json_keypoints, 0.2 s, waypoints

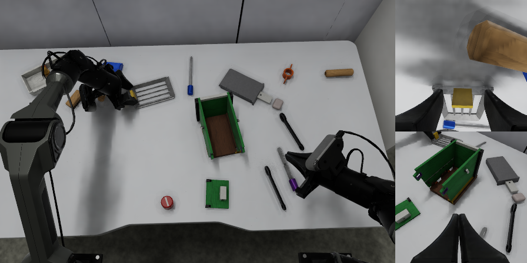R 247 -212 153, 58 62 -53, 73 -68 0, 0. L 493 206 26, 15 -47 -87, 95 32 -1, 50. Camera 9 2 853, 40 0 -92, -1 -100 -1
{"right": {"points": [177.4, -286.4, 215.7, 239.7, -204.8, 152.6, 254.3, -218.5, 152.6]}, "left": {"points": [474.6, 262.8, 129.9, 526.0, 217.5, 25.3, 459.8, 194.9, 26.0]}}

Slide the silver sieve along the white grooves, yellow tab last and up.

{"right": {"points": [177.5, -285.5, 216.1, 239.4, -203.9, 152.7, 254.0, -217.5, 152.6]}, "left": {"points": [475.6, 260.0, 130.7, 526.8, 213.6, 26.6, 460.2, 192.3, 26.7]}}
